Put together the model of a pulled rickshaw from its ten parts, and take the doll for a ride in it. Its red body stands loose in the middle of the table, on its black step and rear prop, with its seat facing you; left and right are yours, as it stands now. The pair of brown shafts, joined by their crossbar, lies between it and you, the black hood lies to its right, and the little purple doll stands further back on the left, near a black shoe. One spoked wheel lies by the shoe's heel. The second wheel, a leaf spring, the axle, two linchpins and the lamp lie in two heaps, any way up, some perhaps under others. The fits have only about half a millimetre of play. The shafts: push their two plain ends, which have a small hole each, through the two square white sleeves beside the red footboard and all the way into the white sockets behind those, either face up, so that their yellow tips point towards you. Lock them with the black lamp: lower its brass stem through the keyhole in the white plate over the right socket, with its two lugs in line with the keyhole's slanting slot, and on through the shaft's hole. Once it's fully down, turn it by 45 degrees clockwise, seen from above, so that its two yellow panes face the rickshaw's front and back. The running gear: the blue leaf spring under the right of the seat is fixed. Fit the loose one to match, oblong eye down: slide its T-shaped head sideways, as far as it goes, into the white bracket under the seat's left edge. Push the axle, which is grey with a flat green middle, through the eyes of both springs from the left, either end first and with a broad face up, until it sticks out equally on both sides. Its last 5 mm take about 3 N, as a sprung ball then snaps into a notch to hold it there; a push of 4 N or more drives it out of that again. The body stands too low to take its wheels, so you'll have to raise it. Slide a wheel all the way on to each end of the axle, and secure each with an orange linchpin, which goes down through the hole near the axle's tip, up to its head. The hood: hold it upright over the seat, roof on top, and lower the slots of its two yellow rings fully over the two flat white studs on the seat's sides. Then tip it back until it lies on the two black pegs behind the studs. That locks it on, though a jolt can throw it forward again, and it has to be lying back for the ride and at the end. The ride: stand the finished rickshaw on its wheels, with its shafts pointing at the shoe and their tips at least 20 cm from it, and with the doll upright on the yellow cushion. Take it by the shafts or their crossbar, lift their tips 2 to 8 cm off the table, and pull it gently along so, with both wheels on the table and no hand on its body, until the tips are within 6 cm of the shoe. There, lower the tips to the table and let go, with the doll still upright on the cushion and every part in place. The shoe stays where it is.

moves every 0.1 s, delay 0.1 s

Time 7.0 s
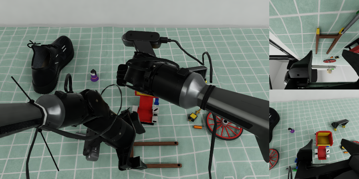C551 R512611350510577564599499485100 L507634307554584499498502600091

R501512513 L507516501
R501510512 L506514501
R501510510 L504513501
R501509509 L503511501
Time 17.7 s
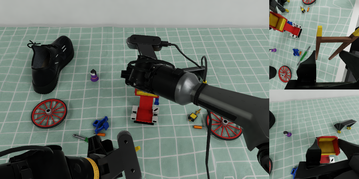C551 R513619358509576564599501484072 L494619287533589531525524406072

L498500502512521510490
L498499502513521510490
L498499502513521510490
L498499502513521510490
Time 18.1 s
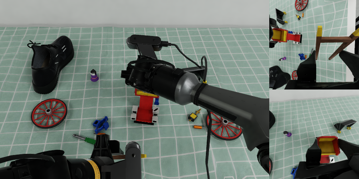C551 R513619358509576564599501484072 L494618287533588535501537407072

L498500502512521511490
L497500502512521511490
L498500502512521511490
L498499502513521511490
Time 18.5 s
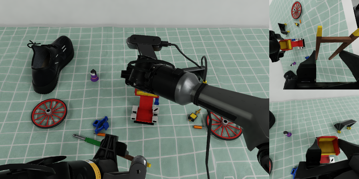C551 R513619358509576564599501484072 L495617288533586539477547415072

L499499502513521511490
L499499502513521511490
L499499502513521511490
L499499502513521511490
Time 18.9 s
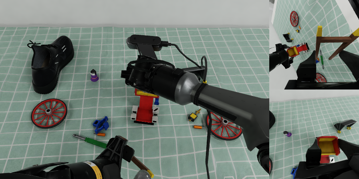C551 R513619358509576564599501484072 L496615288534584542454554429072

L499499502513520512490
L499499502513520512490
L500500503513520512490
L501500504513520513490
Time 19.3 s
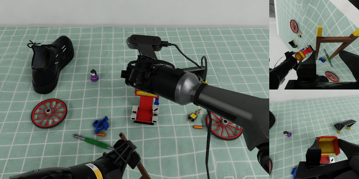C551 R513619358509576564599501484072 L497614289535582546435556448072

L503503506513519514490
L504506508513519516490
L506510512512517518490
L507512515511517519490
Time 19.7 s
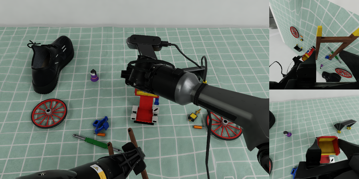C551 R513619358509576564599501484072 L498614290534580549420552470072

L508516517510516520490
L507519518509515521490
L507524521508514522490
L506527523507513523490
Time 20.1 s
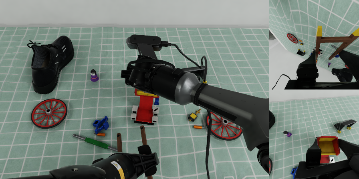C551 R513619358509576564599501484072 L502618294527581552408537490072

L505531524506513523490
L503532524505512522490
L500524518504509517490
L500521516503508514490
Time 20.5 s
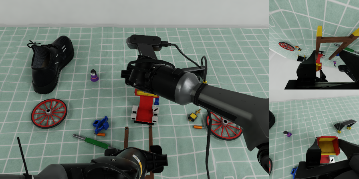C551 R513619358509576564599501484072 L504627301516583553402517502072

L500519515502507513490
L499519515502507513490
L498517514502507511490
L497513511502505509490
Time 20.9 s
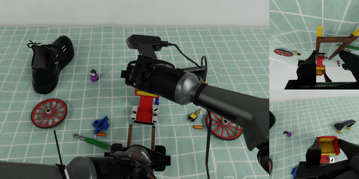C551 R513619358509576564599501484072 L506632305510584553401506509072

L497509511501504507490
L498506511501503505490
L498505511501502504490
L498505511500501503490
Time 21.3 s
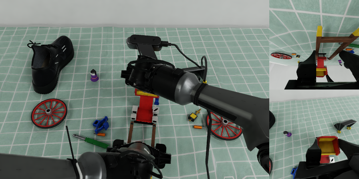C551 R513619358509576564599501484072 L506634308508584554401502512072

L498505511500502503490
L498505509500502503490
L498506505500502503490
L498506503500502503490
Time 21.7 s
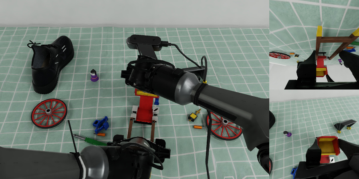C551 R513619358509576564599501484072 L505634310507584555401501512072

L498506502
L498505502
L499505502
L499504502
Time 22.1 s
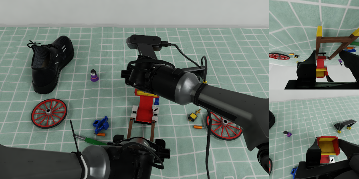C551 R513619358509576564599501484072 L505635311506584554401500512072

L499502501
hold
hold
hold
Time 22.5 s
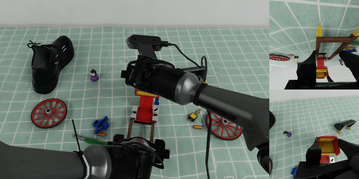C551 R513619358509576564599501484072 L505635311506584554401498513072

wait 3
L501502498499500499490
L502503496498501499490
L502503497
L501503497
L499503498
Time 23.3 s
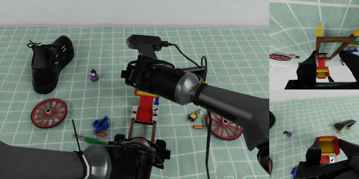C551 R513619358509576564599501484072 L506636311507584554401499515072

L499502498
L499502498
L499502498
L499502498
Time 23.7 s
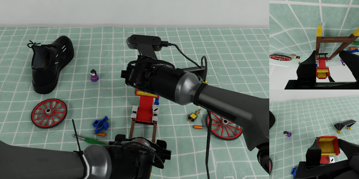C551 R513619358509576564599501484072 L506636311508584554401500515072

L499502498
hold
hold
L498501499
L497502500
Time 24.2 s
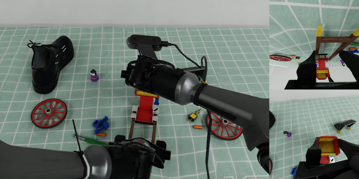C551 R513619358509576564599501484072 L506636310508584553401500515072

L498502500
hold
hold
hold
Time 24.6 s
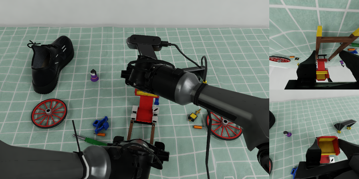C551 R513619358509576564599501484072 L505637310507585553401499515072

hold
hold
hold
L502498501
L504497500
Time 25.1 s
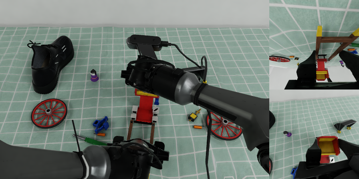C551 R513619358509576564599501484072 L505637310507585553401499514072

L504497500
L505497500
L504498499
L504498499
L504498499
L503498499
hold
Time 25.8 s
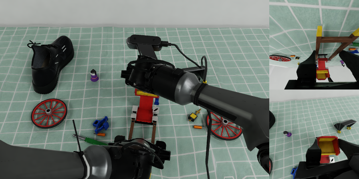C551 R513619358509576564599501484072 L506636310508584553401500515072

hold
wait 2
L499500503
L498500506
L499501507
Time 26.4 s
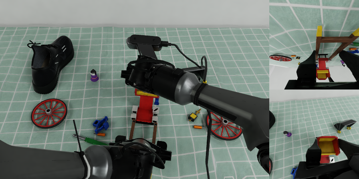C551 R513619358509576564599501484072 L507636310508584553401500515072

L499501508
L499501506
L500500505
L500500504
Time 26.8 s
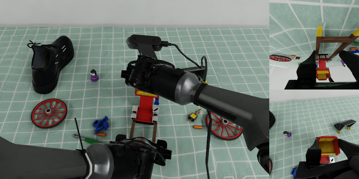C551 R513619358509576564599501484072 L507636311508585553401499515072

L500500504
L499500504
L499500504
L499500504
L499500504
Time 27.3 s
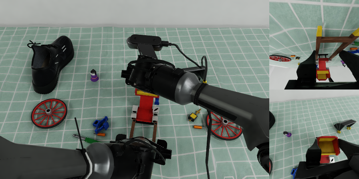C551 R514619358510576565599501484072 L507636311508585552401500515072

L499500503
L499500502
hold
hold
